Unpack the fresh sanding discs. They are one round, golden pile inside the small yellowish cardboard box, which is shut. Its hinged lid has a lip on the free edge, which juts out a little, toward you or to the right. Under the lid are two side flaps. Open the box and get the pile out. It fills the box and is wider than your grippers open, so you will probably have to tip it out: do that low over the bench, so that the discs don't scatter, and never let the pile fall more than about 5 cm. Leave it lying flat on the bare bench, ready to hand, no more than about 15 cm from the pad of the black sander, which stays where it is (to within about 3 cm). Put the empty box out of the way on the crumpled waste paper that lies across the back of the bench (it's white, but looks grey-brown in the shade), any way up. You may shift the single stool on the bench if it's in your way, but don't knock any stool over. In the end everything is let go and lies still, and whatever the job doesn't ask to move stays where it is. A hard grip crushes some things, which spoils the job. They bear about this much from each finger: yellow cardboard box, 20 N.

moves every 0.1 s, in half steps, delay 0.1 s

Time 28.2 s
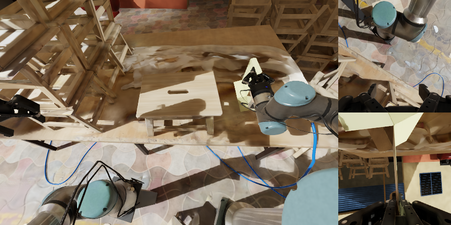C557 R589620381513503599401493513006 L382586297498600504411500454087

R568540491507500563500
R574538488509500570500
R578536488509500575500
R585540487510500577500
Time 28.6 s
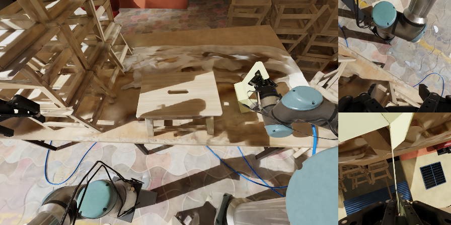C557 R596624381512503599405473513006 L382586297498600504411500454087

R592544485509500579500
R595548484510500577500
R597552485511500575500
R592550485508500566500
